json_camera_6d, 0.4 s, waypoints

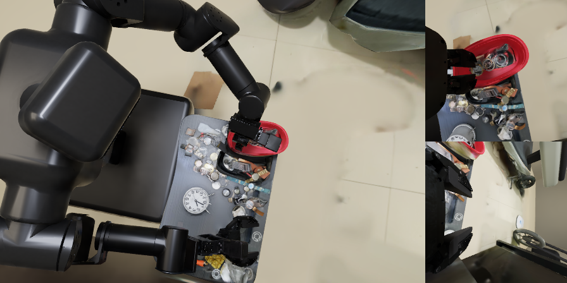R 163 332 1062, 82 10 57, -3 99 -13, 82. L 117 -7 1206, 7 16 99, -40 91 -12, 20. Camera 1277, -1 -14 -99
{"right": {"position": [0.163, 0.332, 1.062], "rotation": [0.575, -0.087, -0.813, -0.031, 0.991, -0.128], "gripper": 0.082}, "left": {"position": [0.117, -0.007, 1.206], "rotation": [0.913, 0.387, -0.126, -0.402, 0.908, -0.117], "gripper": 0.020}}

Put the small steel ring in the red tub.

{"right": {"position": [0.163, 0.332, 1.062], "rotation": [0.575, -0.087, -0.813, -0.031, 0.991, -0.128], "gripper": 0.082}, "left": {"position": [0.092, -0.022, 1.139], "rotation": [0.960, 0.229, -0.160, -0.250, 0.960, -0.123], "gripper": 0.030}}
